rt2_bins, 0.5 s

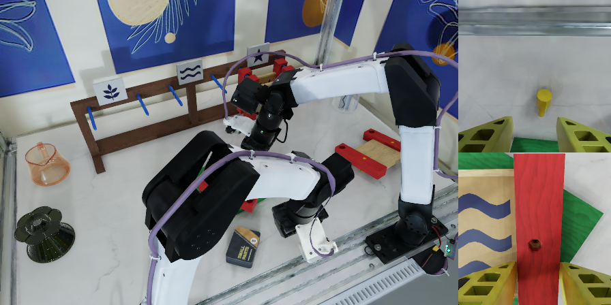R 338 -55 64, 20 16 -97, 62 -78 0, 33. L 118 -55 43, 23 -15 -96, 5 99 -14, 34. Camera -200 257 693, 65 -29 -70, -41 -91 0

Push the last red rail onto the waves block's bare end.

0 128 128 128 128 128 128 255 128 128 128 127 128 128 165
